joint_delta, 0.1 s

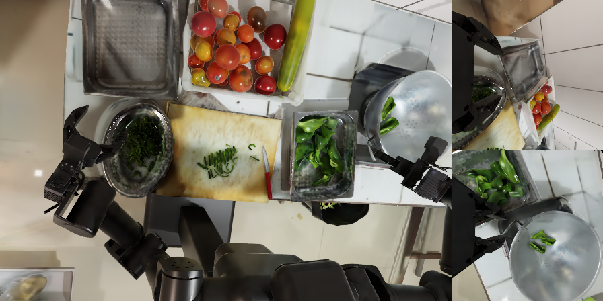R joints 51 -83 -53 -101 -138 63 -57, 354 -512 266, 19 -13 -97, -30 -95 6, 47. L joints 4 8 48 -129 -30 47 -91, 370 443 272, 75 -32 -59, -38 -92 2, 103. Camera 385 339 1195, -8 -26 -96, 14 -96 25

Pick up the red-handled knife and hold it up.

R515482507467447504457491
